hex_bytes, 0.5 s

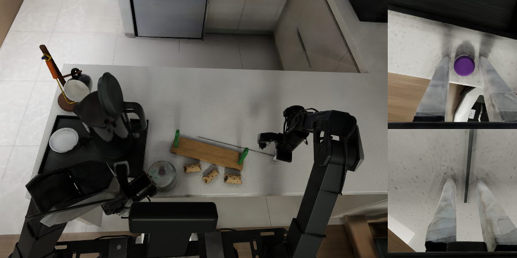R 398 858 373, 1 100 0, 23 0 97, 21. L -152 858 230, -10 88 46, 98 0 22, 30. Camera 871, 8 87 48, 100 -9 0

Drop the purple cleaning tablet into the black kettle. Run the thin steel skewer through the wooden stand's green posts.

8068057C280F8047FFFFF8517F577B8007FD81FE35
